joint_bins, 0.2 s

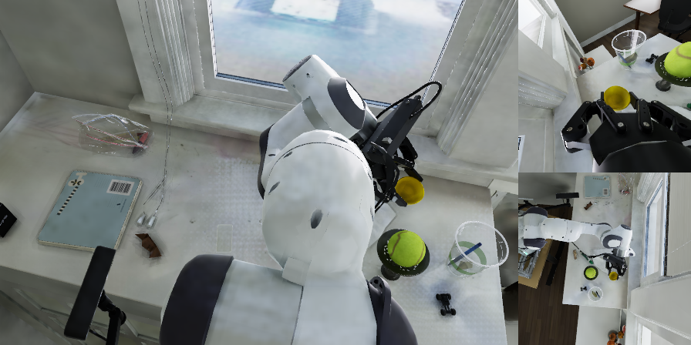R joints 3 27 9 -89 -55 100 -41, 680 -66 80, 4 -76 -64, -95 18 -26, 59. Camera 124 8 761, 54 25 -80, 44 -90 1

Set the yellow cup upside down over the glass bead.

128 115 129 110 129 144 159 56
